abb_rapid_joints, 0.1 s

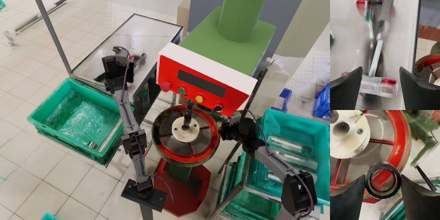R joints 36 103 77 -2 -7 -3, 412 16 178, 64 62 -45, 70 -72 0, 52. L joints 42 104 128 -46 33 11, 411 567 405, 94 13 -33, 14 -99 2, 56. Camera -317 110 1129, 60 20 -77, 34 -94 2
T_ROB_R: MoveAbsJ [36.4,102.6,77.2,-1.6,-6.9,-3.5], vmax, fine, tool0;
T_ROB_R: g_MoveTo 52.3;
T_ROB_L: MoveAbsJ [42.3,104.5,128.0,-46.4,32.6,11.2], vmax, fine, tool0;
T_ROB_L: g_MoveTo 56.2;

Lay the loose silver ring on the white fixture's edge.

T_ROB_R: MoveAbsJ [38.7,106.5,78.8,1.3,-8.9,-4.1], vmax, fine, tool0;
T_ROB_R: g_MoveTo 11.4;
T_ROB_L: MoveAbsJ [43.5,106.5,129.4,-41.9,36.8,10.7], vmax, fine, tool0;
T_ROB_L: g_MoveTo 50.5;
